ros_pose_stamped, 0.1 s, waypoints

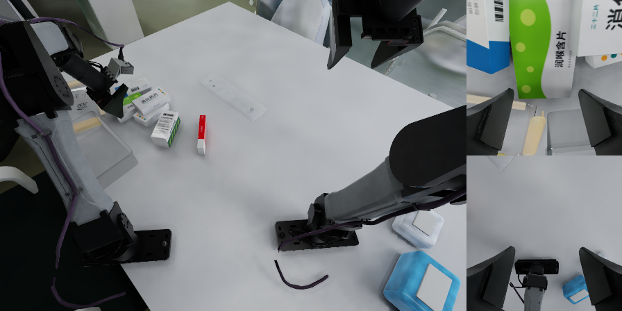R 271 -273 319, 46 -1 -89, -2 -100 0, 87. L 447 355 43, 20 -32 -93, -78 -62 4, 87. Camera -83 -2 552, 52 -6 -85, -7 -100 3
right_pose: {position: {x: 0.2706, y: -0.2728, z: 0.3189}, orientation: {x: 0.972, y: -0.007, z: 0.235, w: 0.003}}
right_gripper: {position: 0.0870}
left_pose: {position: {x: 0.4466, y: 0.3545, z: 0.0435}, orientation: {x: 0.885, y: -0.424, z: 0.163, w: 0.100}}
left_gripper: {position: 0.0870}

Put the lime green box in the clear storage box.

left_pose: {position: {x: 0.4507, y: 0.3558, z: 0.0360}, orientation: {x: 0.885, y: -0.424, z: 0.170, w: 0.091}}
